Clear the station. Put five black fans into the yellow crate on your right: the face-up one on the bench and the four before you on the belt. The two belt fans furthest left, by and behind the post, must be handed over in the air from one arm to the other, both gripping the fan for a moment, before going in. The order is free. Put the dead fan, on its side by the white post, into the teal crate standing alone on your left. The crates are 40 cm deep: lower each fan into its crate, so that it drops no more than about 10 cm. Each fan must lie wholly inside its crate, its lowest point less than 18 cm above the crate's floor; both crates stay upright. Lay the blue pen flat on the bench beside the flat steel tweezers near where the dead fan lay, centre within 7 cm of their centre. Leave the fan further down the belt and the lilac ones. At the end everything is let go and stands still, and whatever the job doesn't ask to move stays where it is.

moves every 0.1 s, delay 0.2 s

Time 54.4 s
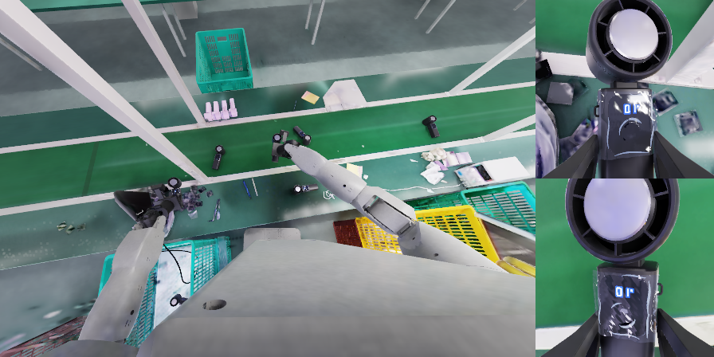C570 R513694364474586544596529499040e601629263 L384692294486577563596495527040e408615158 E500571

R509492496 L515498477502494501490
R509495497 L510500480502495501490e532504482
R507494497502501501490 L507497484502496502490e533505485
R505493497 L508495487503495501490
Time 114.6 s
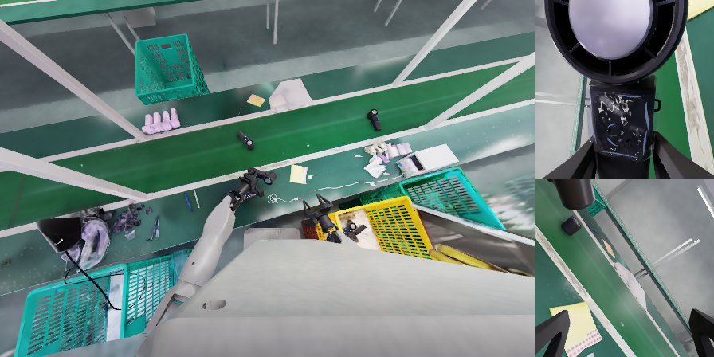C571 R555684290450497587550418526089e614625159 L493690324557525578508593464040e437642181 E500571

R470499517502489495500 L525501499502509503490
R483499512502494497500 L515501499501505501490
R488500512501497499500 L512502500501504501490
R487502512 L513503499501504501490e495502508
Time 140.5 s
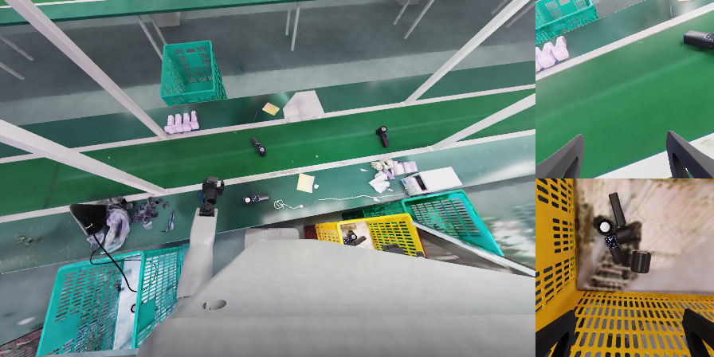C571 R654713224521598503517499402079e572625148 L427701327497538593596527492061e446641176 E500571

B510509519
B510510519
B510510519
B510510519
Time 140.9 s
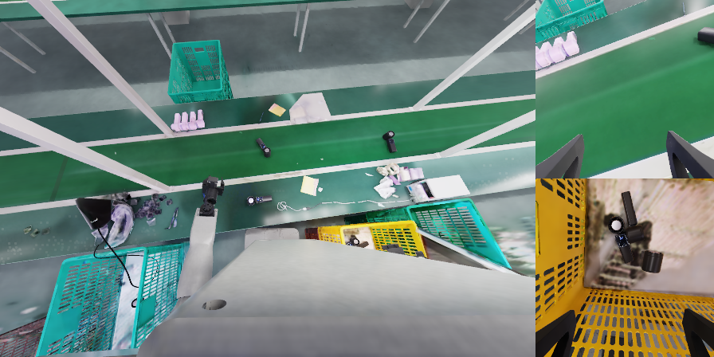C571 R657716219521598503517499401079e575629144 L432704324498538593596527491061e449644173 E500571

B509510519
B509509519
B509509519
B510509519
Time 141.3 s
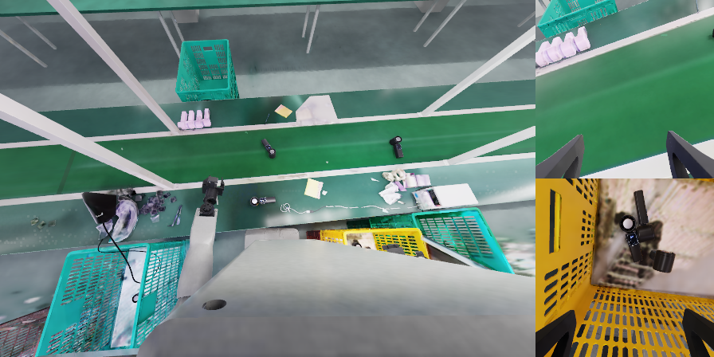C570 R653712222521598503517499401079e571624146 L427699326498538593596527492061e445640175 E500571

B510509519
B510510519
B510510519
B510510519
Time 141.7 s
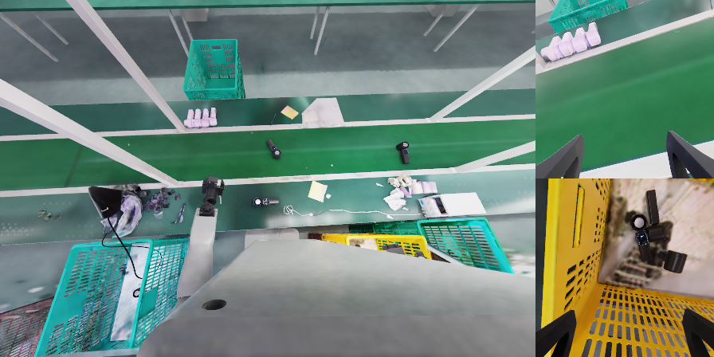C571 R656712218521598503517499401079e573625143 L429700322497538593596527492061e447640171 E500571

B510510519
B510509518
B510509519
B510509519
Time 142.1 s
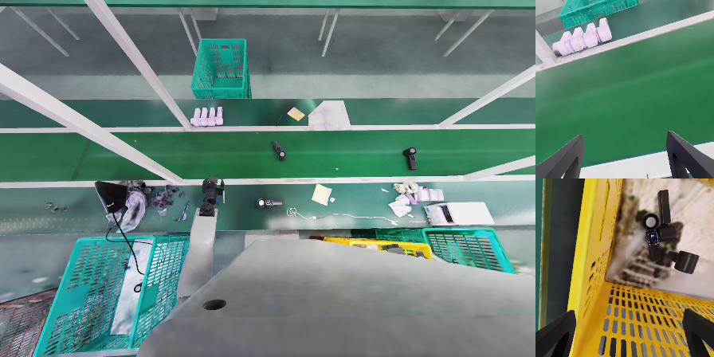C571 R656712221521598503518499402079e574624145 L429699324497538593596527492061e448640173 E500571

B510509519
B510509519
B508507513
B506505507
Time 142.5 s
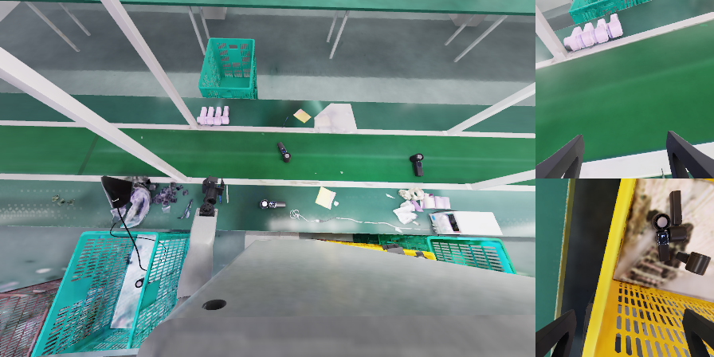C572 R653716216521598503518499402079e571628140 L426703318497538592596527493061e445644167 E500571

hold
hold
hold
hold
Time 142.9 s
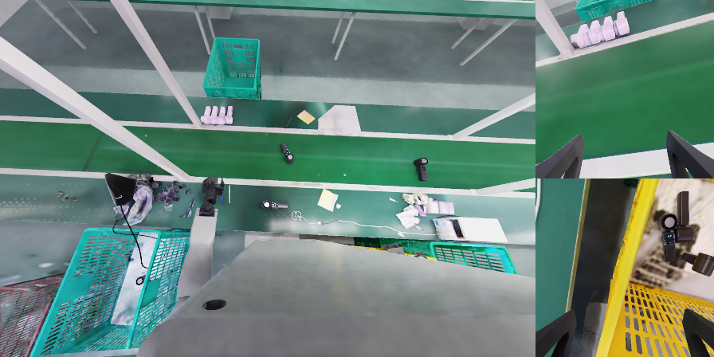C571 R657713219521598503518499402079e575626143 L430701322497538593596527492061e449641171 E500571

R492499513503498499481
R485499527505496498481
R485500525504496499489
R485499526505496499500
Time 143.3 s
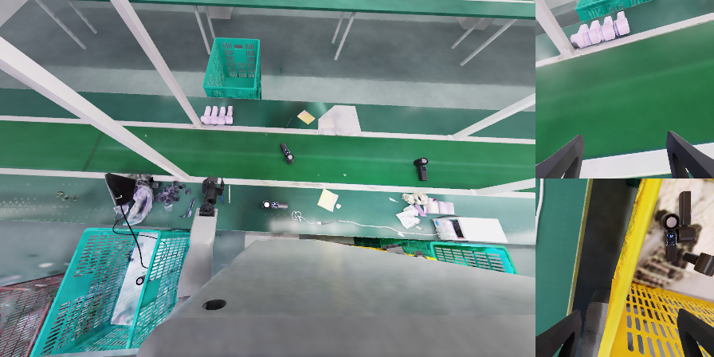C571 R656714221522598504519500402065e575626143 L430701322497538593596527492061e449641171 E500571

R486499529506496498500e502500502
R484498533506496497500e502500503
R487499524504496499500
R491497523504496498500
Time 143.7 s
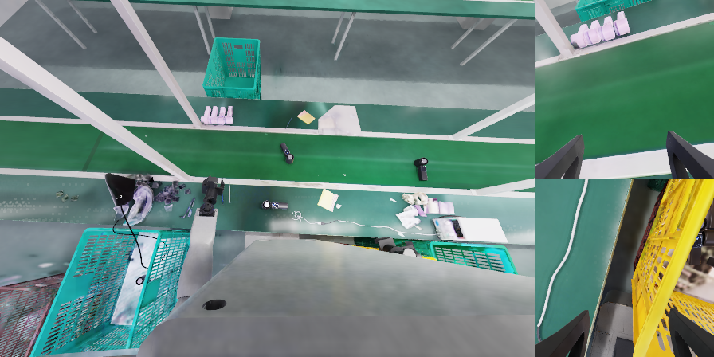C571 R648715233522597513525507403059e574627145 L430701322497538593596527492061e449641171 E500571

R490497528505496497500
R483498535506495497500
R485498529505496499500
R489497526504496498500
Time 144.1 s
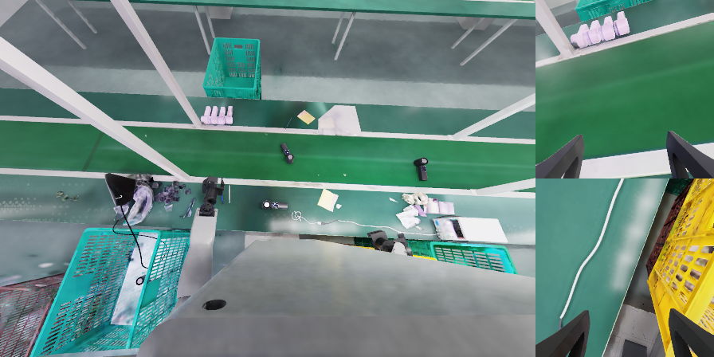C571 R642716242523595520530512405059e574628146 L430701322497538593596527492061e449641171 E500571

R488497528504495497500
R484497534505494497500
R487497527505496499500
R490496527504496498500
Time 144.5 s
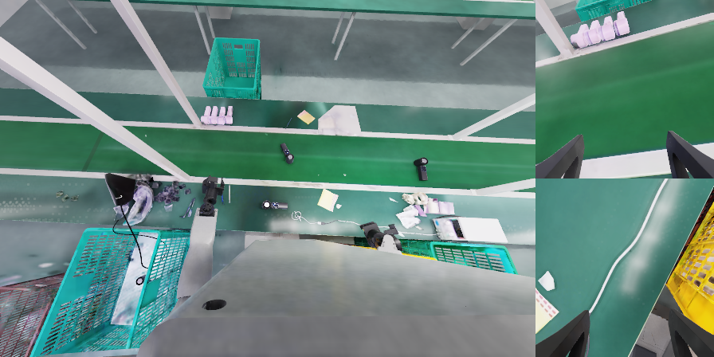C571 R636716253524594526537517408059e574630148 L430701322497538593596527492061e449641171 E500571

R488497528504495497500
R483498534505493497500
R486498527504495499500
R489497526503495498500e501505512
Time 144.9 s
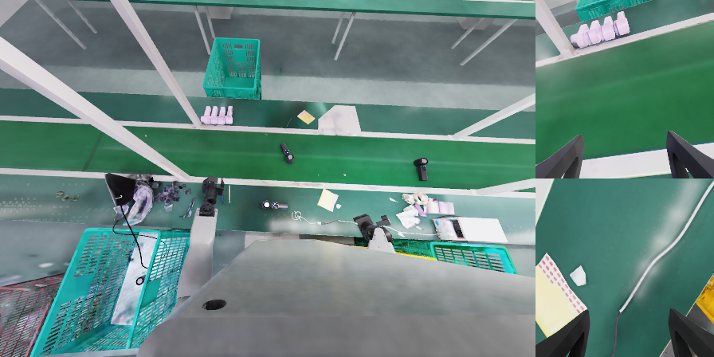C571 R630715264523591534543521412059e575632152 L430701322497538593596527492061e449641171 E500571

R488497528503494497500
R482498533504493497500
R485498527504495499500
R489496526503495498500
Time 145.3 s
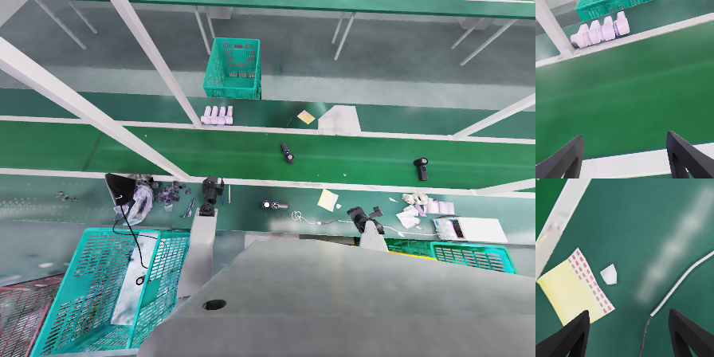C571 R623716274522589540551524417059e575634156 L430701322497538593596527492061e449641171 E500571

R488497527502494497500
R483497532502492497500
R485497527503494498500
R488495527503494498500
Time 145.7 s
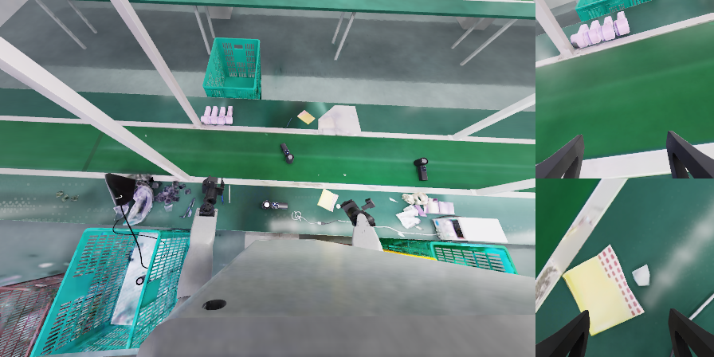C571 R616716284521587544558525422059e577637160 L430701322497538593596527492061e449641171 E500571

R486497529502493497500
R483498531501491497500
R486496527502493498500
R487495527502493498500
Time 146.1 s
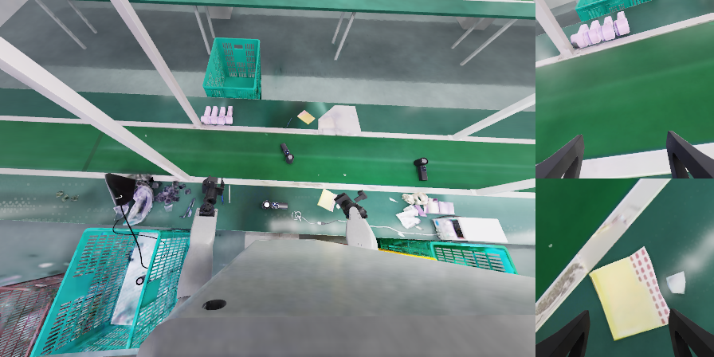C571 R609716295518586548565526429059e579639166 L430701322497538593596527492061e449641171 E500571

R486497528501492497500
R482498532501490497500
R485497526501493498500
R488495526501493497500
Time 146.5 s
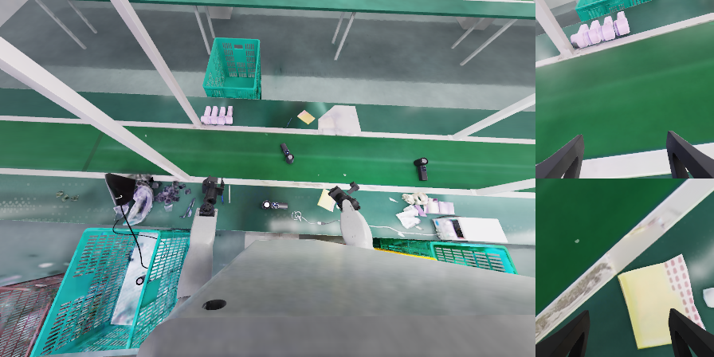C571 R602716305515585551573525437059e581642173 L430701322497538593596527492061e449641171 E500571

R484497528501491497500
R481499531500490497500
R486496525501493498500e501504521
R487494527501493498500
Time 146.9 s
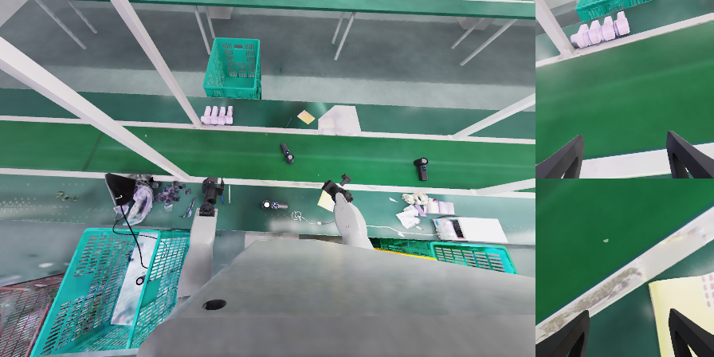C571 R594716315511584553581524446059e584644181 L430701322497538593596527492061e449641171 E500571

R483497528500491497500
R477500530499489497500
R485496526501492498500
R489495526501492497500
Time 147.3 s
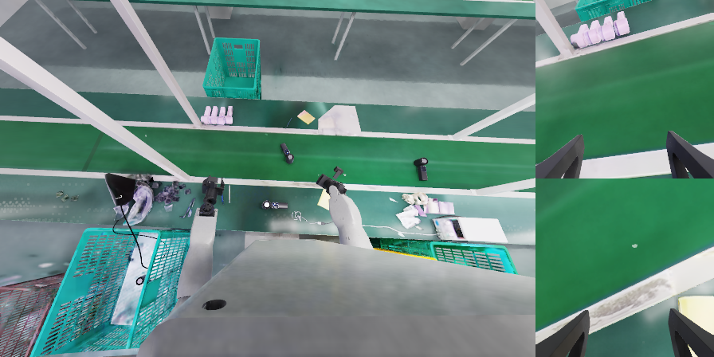C571 R586717324507584553587521456059e585646189 L430701322497538593596527492061e449641171 E500571

R486497528499491496500
R479501530498489497500
R485495527500492498500e512499528
R486495526500492498500e513497529
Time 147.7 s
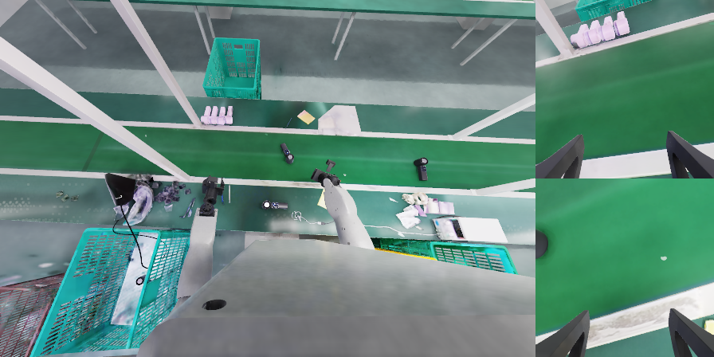C571 R579717333503585553593518467059e587647199 L430701322497538593596527492061e449641171 E500571

R487498528499490497500
R484502531497489496500
R487496527499492497500
R486495528500492497500
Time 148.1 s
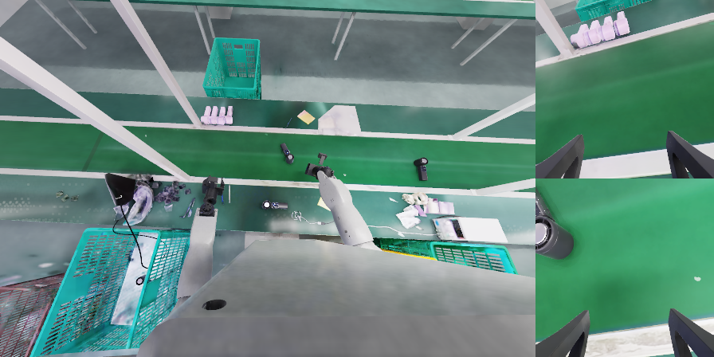C571 R571718343498586551597515479059e590647211 L430701322497538593596527492061e449641171 E500571

R481497529499490497500e509492538
R479503528496488496500e510490545
R489496527498492497500
R493494530500493496500
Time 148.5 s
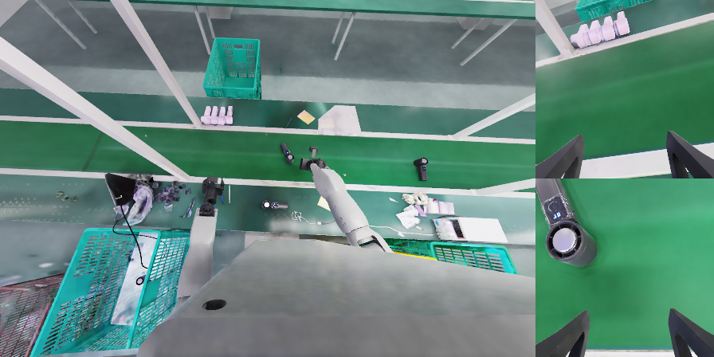C571 R561720351494588547599511493059e591646224 L430701322497538593596527492061e449641171 E500571

R485497530499490496500
R477502529496488497500
R486498524498493498500e502486537
R485494529499493497500e501484539
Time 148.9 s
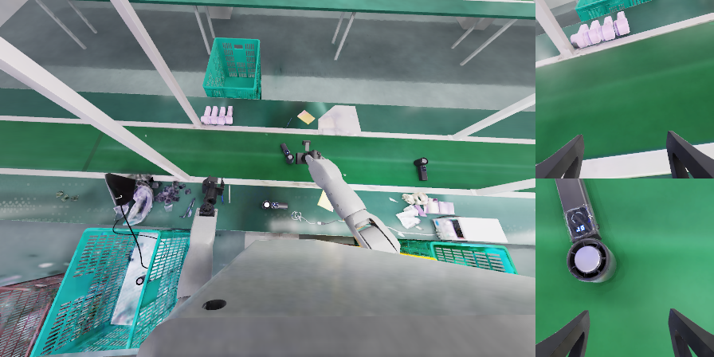C571 R555720361491590543600507506059e592643238 L430701322497538593596527492061e449641171 E500571

R483496531498490497500
R485500532497489495500
R487494528499493497500
R485493524499494498500
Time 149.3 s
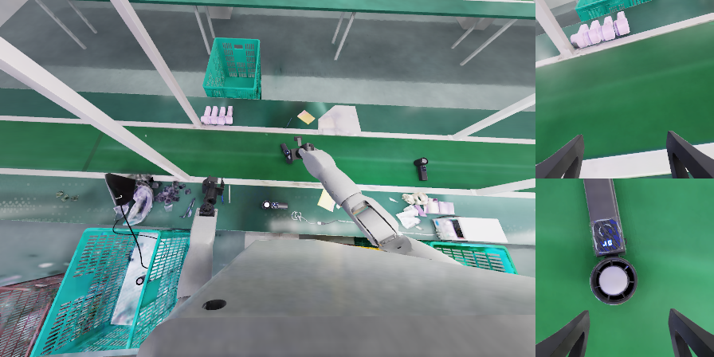C571 R548723369489592537598504518059e590638253 L430701322497538593596527492061e449641171 E500571

R485496519499494498500e492483529
R488501514498494498500e492483527
R492497515499496499500
R496495516500497498500
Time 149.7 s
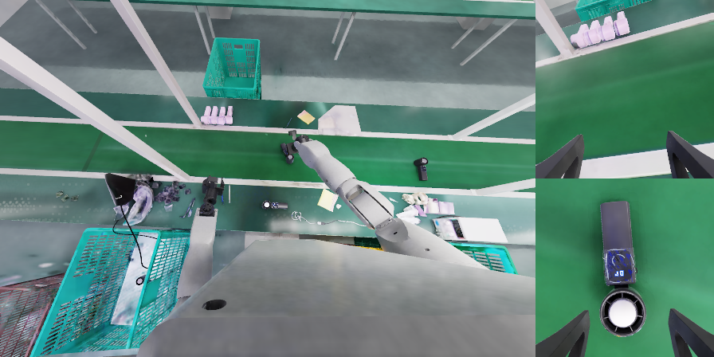C571 R542722377489593534596501528059e586632265 L430701322497538593596527492061e449641171 E500571

R494496512500497499500
R491496509500497500500
R492497508500497499500
R494498508e495489514
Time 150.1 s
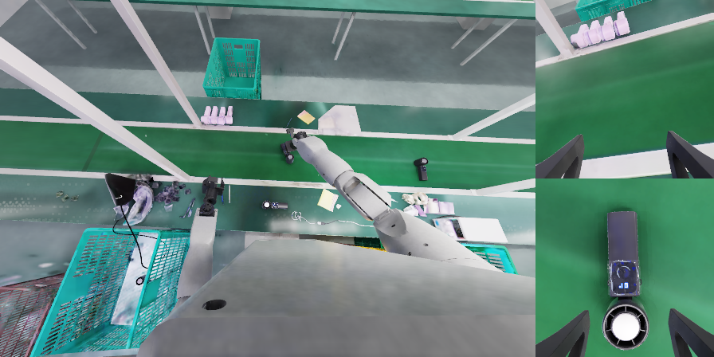C571 R540722381488594532595501532059e583628271 L430701322497538593596527492061e449641171 E500571

R494499507499497499500e495488514
R496495508
R501493508
R500496504
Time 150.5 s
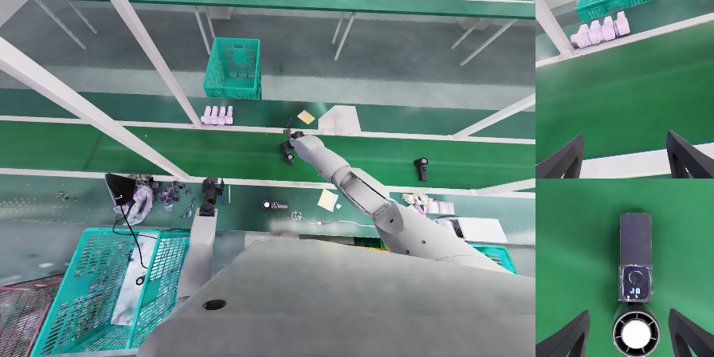C571 R537723382488595530593501536059e581626275 L430701322497538593596527492061e449641171 E500571

R500498501
hold
hold
hold
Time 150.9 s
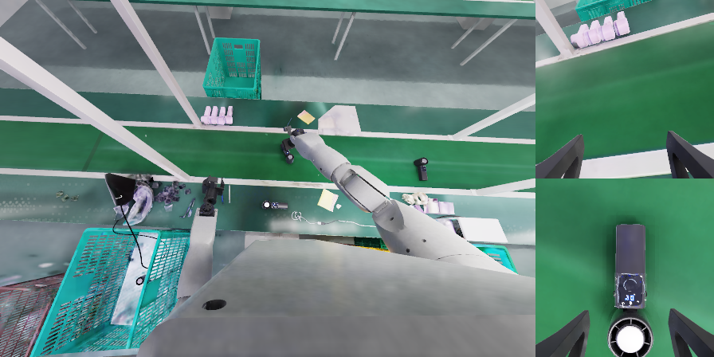C571 R537722384488595530593500536059e580625276 L430701322497538593596527492061e449641171 E500571

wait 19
R500510504
R499521507
R498530509
R493529513501501501500
R491519514e452493520
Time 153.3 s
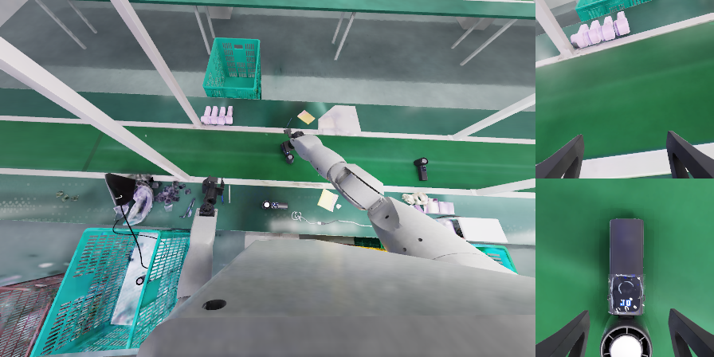C571 R539729384489595530594500535059e574623279 L430701322497538593596527492061e449642171 E500571

R491521513e447497519
R494517508 L500504499
R492524503501500500500e482516506 L499504498
R494519504499500501500e493519505
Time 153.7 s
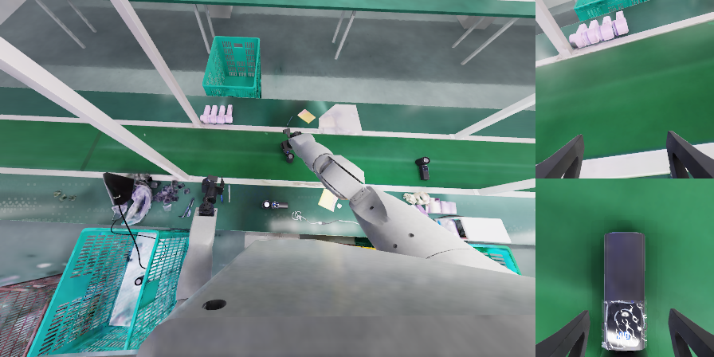C570 R540731391489594532594500534059e559615287 L433696325498538592596527491061e450640173 E500571

R500522505
R499523506
R501517506500500500460
R498509504500500500460
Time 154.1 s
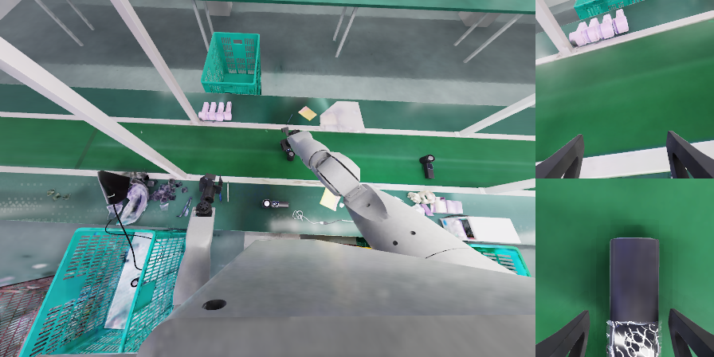C570 R533727390488595531594500535059e550610288 L428687323497539592596526492061e445636169 E500571

R498503502500500500460 L500497500
R498500502501500500464e504504499 L500495500
R498500502501500500464e504503498 L500494501
R500500502501500501464 L500496500
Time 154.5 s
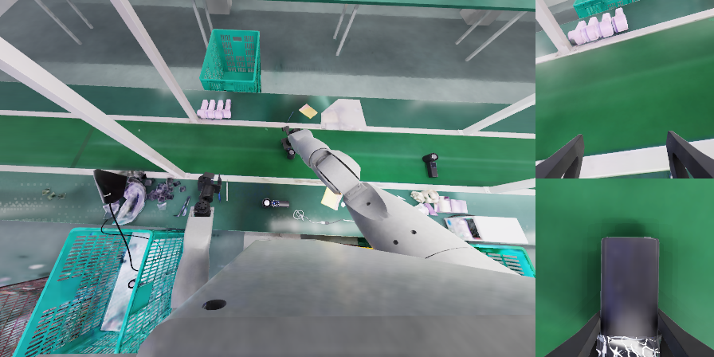C571 R537731390488595530593500535037e554614287 L432689320497539592596526492061e450641165 E500571

R502490502
R503480501
R507468498e582529477
R514464491502500500490e585525475
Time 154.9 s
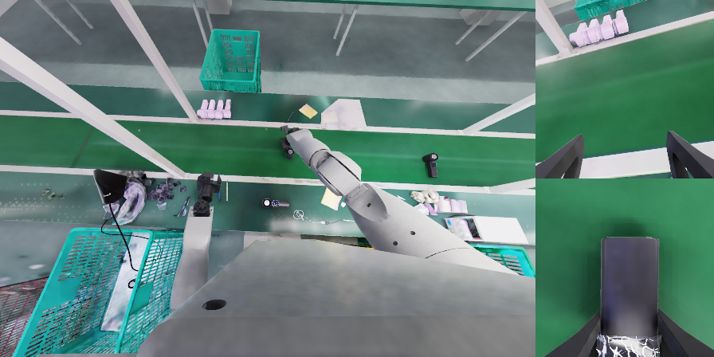C571 R535729391488594531593501536037e558616286 L432687320497538592596527492061e450641165 E500571

R525460482505500500490e594525465
R530455478509499502490e597524457
R535455469512499502490e597522449
R540455463513499502490e595517444
